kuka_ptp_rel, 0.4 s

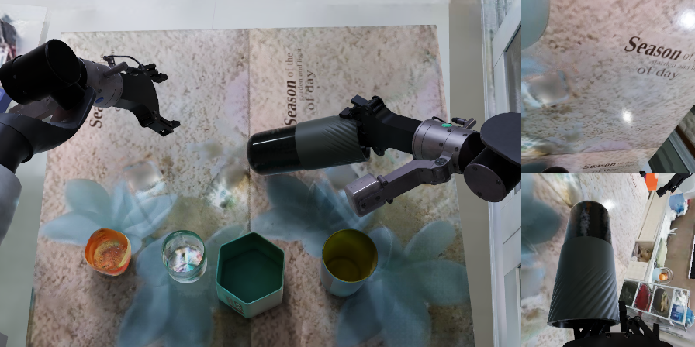R joints 85 41 -114 -75 6 -15 7, 595 -89 134, 52 65 -56, 48 31 82, 10. L joints -86 28 112 -41 128 -8 52, 635 191 113, 30 -45 -85, 94 27 19, 70. Camera 121 43 1077, 38 0 -93, 0 -100 0

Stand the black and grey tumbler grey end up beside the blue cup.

R: PTP_REL {A1 10.25, A2 5.00, A3 -2.49, A4 -14.46, A5 -6.70, A6 13.14, A7 13.80}
R: GRIP(0.0)
L: GRIP(70.6)
